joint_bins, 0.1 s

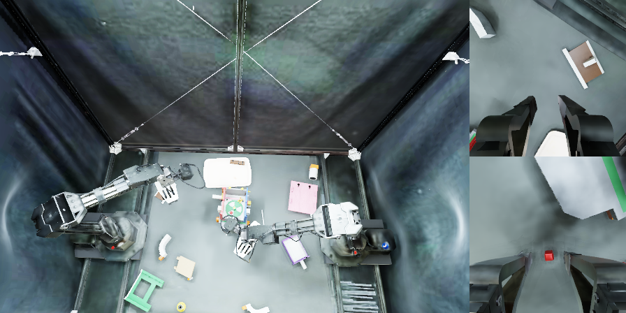R joints 2 21 16 1 52 37, -21 -66 18, 0 0 -100, 82 -57 -1, 37. L joints 35 -17 31 0 75 4, 146 268 170, 0 0 -100, 87 50 0, 23. Camera -212 12 1254, 44 -1 -90, 2 -100 2

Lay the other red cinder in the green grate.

128 128 128 128 128 128 149 128 128 128 128 128 128 92
